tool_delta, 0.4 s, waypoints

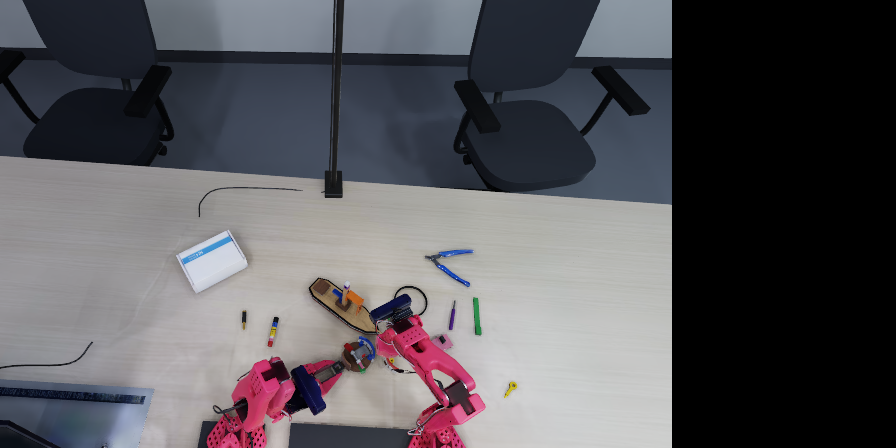R 141 838 251, 0 100 2, -100 0 -7, 3. L 18 860 226, 77 43 48, 53 0 -85, 19. Camera 878, 2 82 57, 100 -3 0

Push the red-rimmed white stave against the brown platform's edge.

R502501501500501499497 L498503499500500500481
